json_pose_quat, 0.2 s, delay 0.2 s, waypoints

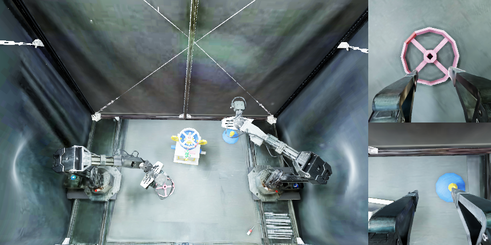R 294 -245 231, 56 7 -83, 4 -100 -6, 45. L -7 141 67, -29 -41 -87, -82 57 0, 44. Camera -230 48 1236, 46 -3 -89, 0 -100 3
{"right": {"position": [0.294, -0.245, 0.231], "rotation": [0.033, -0.956, -0.011, -0.293], "gripper": 0.045}, "left": {"position": [-0.007, 0.141, 0.067], "rotation": [0.229, 0.448, -0.856, 0.118], "gripper": 0.044}}

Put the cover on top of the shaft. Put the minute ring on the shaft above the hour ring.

{"right": {"position": [0.297, -0.276, 0.186], "rotation": [0.013, -0.957, 0.035, -0.288], "gripper": 0.046}, "left": {"position": [-0.006, 0.141, 0.067], "rotation": [0.227, 0.445, -0.858, 0.117]}}
